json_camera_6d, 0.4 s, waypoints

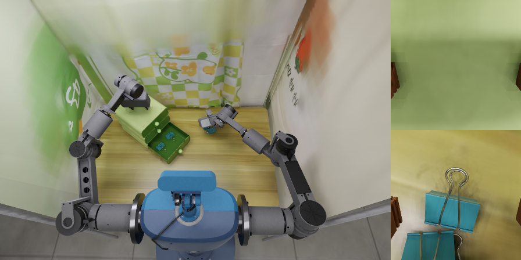R 78 -65 1371, -10 -11 99, 96 -27 7, 67. L -284 -113 1200, 3 28 96, 100 0 -3, 68. Camera 1232, -2 -47 -88
{"right": {"position": [0.078, -0.065, 1.371], "rotation": [-0.260, -0.956, -0.135, 0.960, -0.271, 0.070], "gripper": 0.067}, "left": {"position": [-0.284, -0.113, 1.200], "rotation": [0.009, -0.960, 0.279, 1.000, 0.002, -0.028], "gripper": 0.068}}

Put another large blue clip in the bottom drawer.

{"right": {"position": [0.075, -0.057, 1.408], "rotation": [-0.326, -0.938, -0.120, 0.936, -0.338, 0.100], "gripper": 0.032}, "left": {"position": [-0.283, -0.113, 1.200], "rotation": [0.011, -0.960, 0.280, 1.000, 0.003, -0.029], "gripper": 0.068}}
